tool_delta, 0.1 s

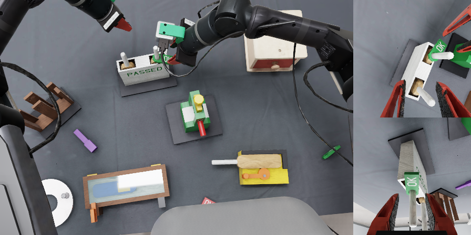R -6 742 335, -52 85 6, -13 -1 -99, 41. L -126 661 375, 45 89 5, 55 -24 -80, 31. Camera 921, 0 98 22, 100 0 0

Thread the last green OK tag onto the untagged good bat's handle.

R500500498501501500501 L500500500500500500501
